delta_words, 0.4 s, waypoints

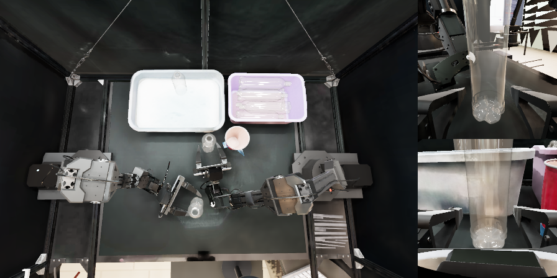R 18 808 117, -18 5 98, 98 1 18, 66. L -33 813 -110, 91 6 -41, -42 1 -91, 66. Camera 857, 3 98 18, 100 -3 0

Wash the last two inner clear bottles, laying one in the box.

R right 2 down 3 away 8 tipaway 0 open 1 L right 9 up 2 near 2 tipnear 1 open 1
